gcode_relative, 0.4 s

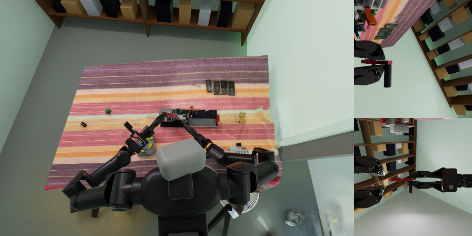R 337 -49 258, 62 65 45, -36 -27 89, 20. L 392 75 319, 70 -71 5, -35 -28 89, 8. Camera 66 0 1286, 30 0 -96, -5 -100 -2

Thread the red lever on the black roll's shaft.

T1 G91 G1 X-4.0 Y-7.3 Z-9.4 A-0.7 B3.8 C-0.6 S20.2
T2 G91 G1 X-0.9 Y-4.3 Z0.1 A2.7 B-1.4 C-2.6 S0.0
